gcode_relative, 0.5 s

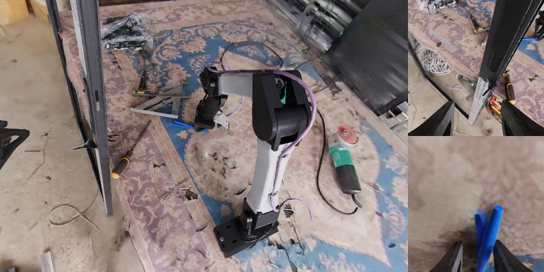R 383 -255 14, 5 15 -99, -87 49 3, 26. L 310 198 297, 60 -56 -57, -68 -74 2, 39. Camera 22 23 675, 40 -36 -84, -38 -90 20

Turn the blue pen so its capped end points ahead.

T1 G91 G1 X0.4 Y-1.3 Z-0.7 A-0.1 B-0.2 C0.0 S25.8
T2 G91 G1 X0.0 Y0.0 Z0.0 A0.0 B0.0 C0.0 S38.0
